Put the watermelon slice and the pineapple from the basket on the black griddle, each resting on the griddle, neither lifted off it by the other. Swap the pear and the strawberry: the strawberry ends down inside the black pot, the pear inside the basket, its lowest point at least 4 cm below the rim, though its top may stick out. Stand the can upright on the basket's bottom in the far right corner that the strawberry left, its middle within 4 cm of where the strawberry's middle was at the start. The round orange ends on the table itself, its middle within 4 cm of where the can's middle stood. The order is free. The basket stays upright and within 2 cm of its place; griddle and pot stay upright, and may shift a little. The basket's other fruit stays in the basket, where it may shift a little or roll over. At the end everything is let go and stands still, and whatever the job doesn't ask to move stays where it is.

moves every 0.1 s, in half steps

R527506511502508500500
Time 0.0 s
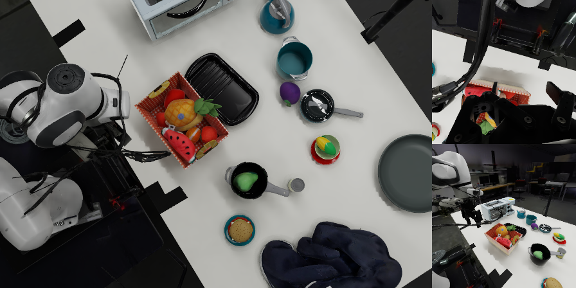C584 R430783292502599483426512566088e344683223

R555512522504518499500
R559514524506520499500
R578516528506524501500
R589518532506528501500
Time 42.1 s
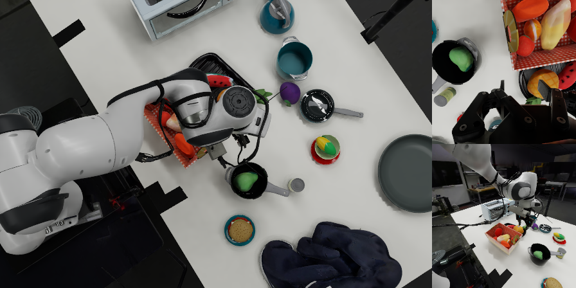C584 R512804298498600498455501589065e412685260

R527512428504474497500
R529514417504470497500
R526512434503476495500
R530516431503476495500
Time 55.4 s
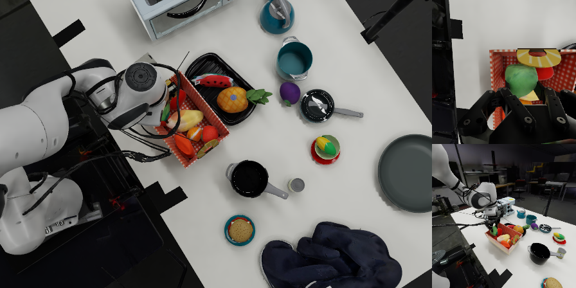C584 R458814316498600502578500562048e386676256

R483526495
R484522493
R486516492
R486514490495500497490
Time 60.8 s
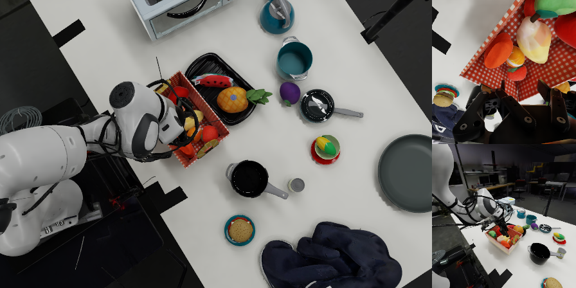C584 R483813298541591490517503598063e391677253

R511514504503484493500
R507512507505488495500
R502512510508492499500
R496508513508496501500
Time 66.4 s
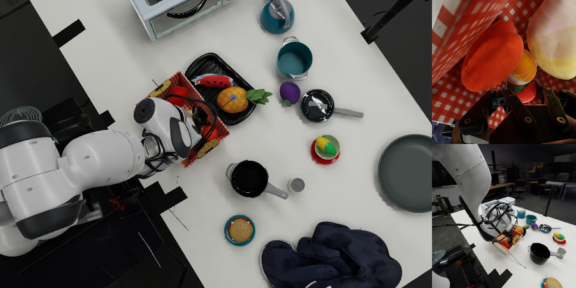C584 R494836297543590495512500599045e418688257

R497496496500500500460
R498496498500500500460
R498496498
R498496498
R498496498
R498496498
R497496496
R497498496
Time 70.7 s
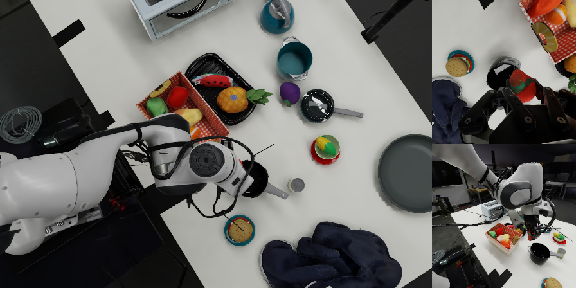C584 R512796267516599500500500600044e397678249

R572552472496492521490
R578560469498492525490
R565552478498492521490
R560566483498492521490
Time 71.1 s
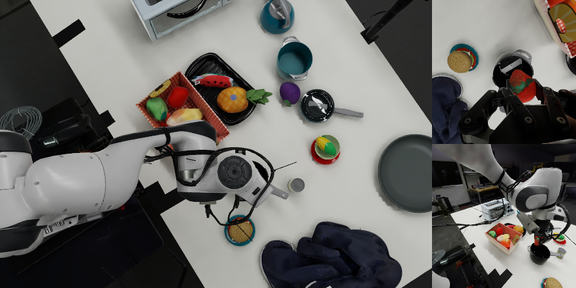C584 R520801262509600500498500600044e408682251

R555580488498492521490
R542570496499492518490
R531584502499494514490
R520592511500496512490
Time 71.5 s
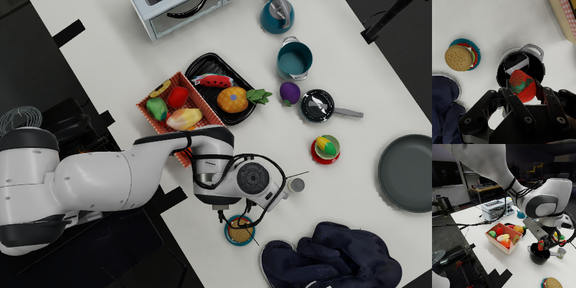C584 R524810258503600500496501600044e417687253

R513580516500496510490
R513578518501496506490
R515574517
R513570518
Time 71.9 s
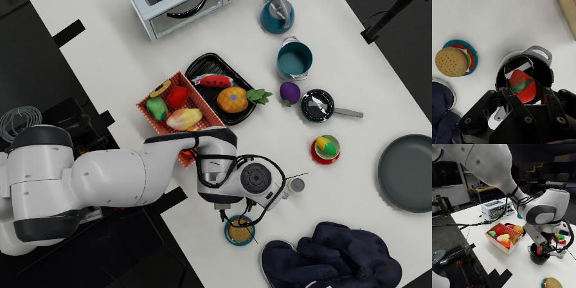C584 R525819258501600499495501600044e422691255

R511562518
R511556518
R511550518
R511544518
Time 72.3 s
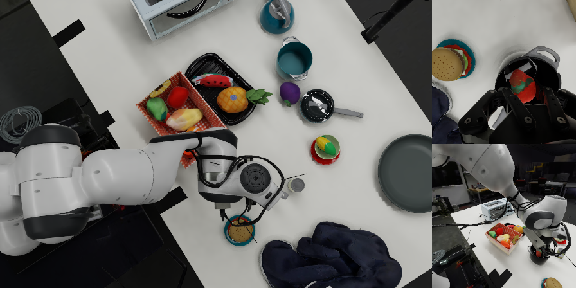C584 R525825258501600499495501600044e425693256

R510538519
R510538519
R510538519
R510540519
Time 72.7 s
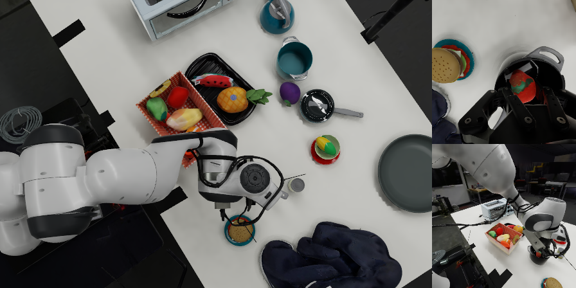C584 R525827258501600499495501600044e426694256

R510540519
R510534519
R510530519
R510524519
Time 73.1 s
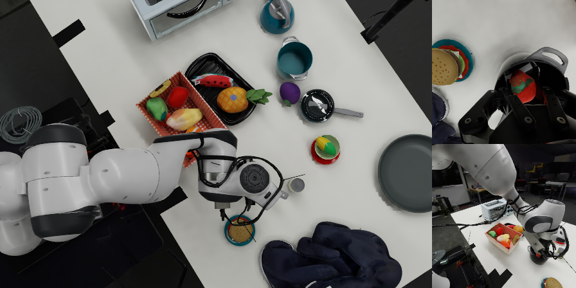C584 R525829258501600499495501600044e427695256

R510522519
R510522519
R510522521
R509520517
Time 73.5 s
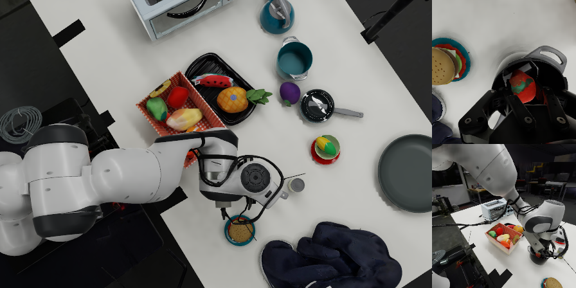C584 R525830260501600500494500600044e428696256

R508516511
R505508503
hold
R498496498
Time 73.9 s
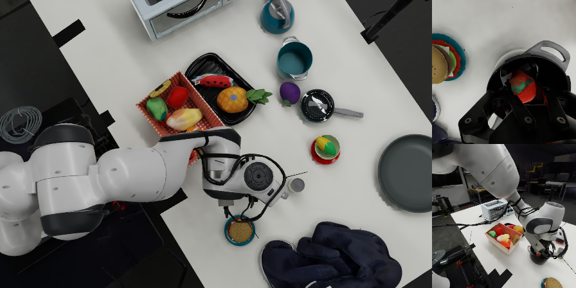C584 R527832260501600500494500600044e430698257

R494494499
R492494501
R492494501
R492494501
R494494501
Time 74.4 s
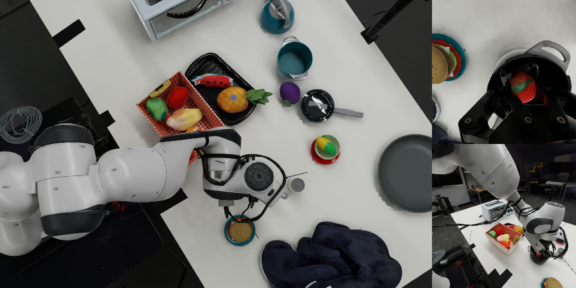C584 R527832260500600500494500600044e430698257

R494494501
R496494501
R496496501
R496498501
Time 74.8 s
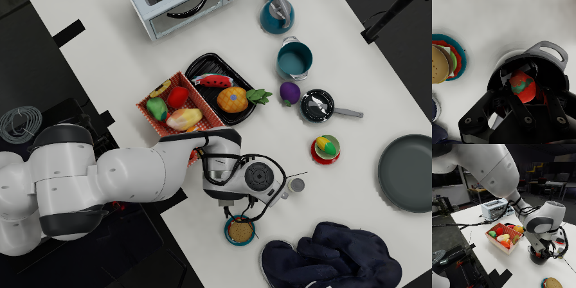C584 R526832261500600500494500600043e430697257

hold
R496502501
R496502499
R496502499
R496502499
hold
R500498500500500500515
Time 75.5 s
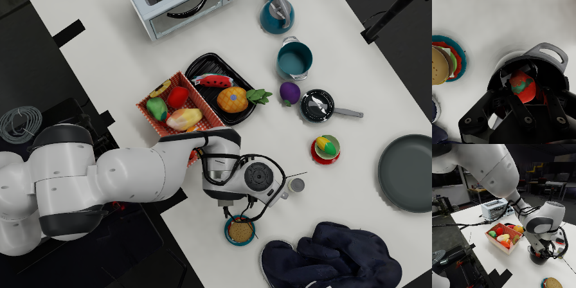C584 R526832260500600500494500600043e430697256

R500498500500500500515
R500496500500500500515
R500496500500500500508
hold
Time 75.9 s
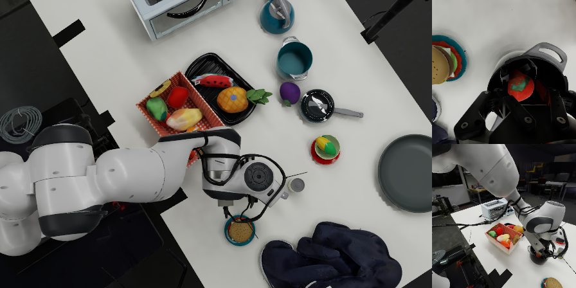C584 R526831261500600500494500600058e429697256

hold
R500484500
R500468500
R500446500
R500430498
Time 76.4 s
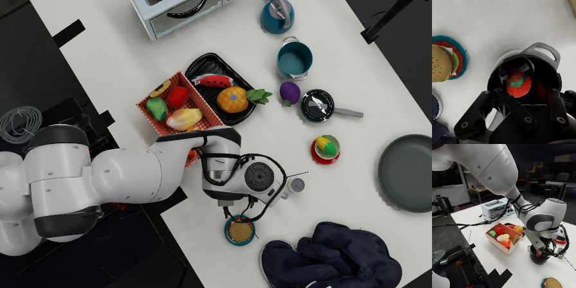C584 R526827261500600501494499600058e427695256

R516428489500492490510
R533434480502482479510
R549448469505474471508
R564462460508470464500
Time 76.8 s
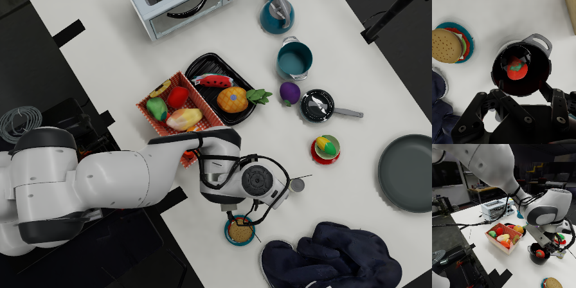C584 R531817260508600504485498599068e423691253

R572474460509468462500
R579480463509468462500
R583486466511468461500
R582490471509470462500
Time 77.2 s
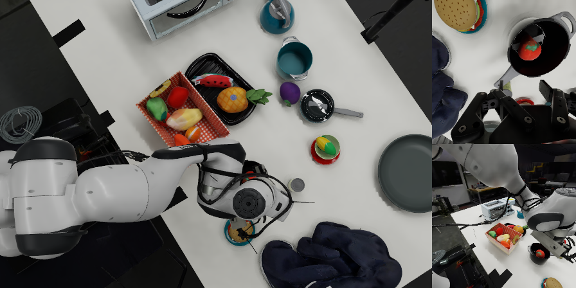C584 R539813255523597511471496596068e423691249

R567498477507476470500
R563508480505480475500
R563514488504482477500
R565514490504484477500
